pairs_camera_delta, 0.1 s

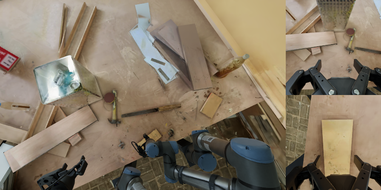R 55 376 1003, 0 18 98, -61 -78 15, 87. L -344 332 619, -17 -28 94, 92 -38 5, 88. Camera 1083, 0 -18 -98

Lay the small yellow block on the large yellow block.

R: position x=+0 y=+2 z=+13 rotation rx=+0.0 ry=+0.1 rz=+0.0 grip=-4
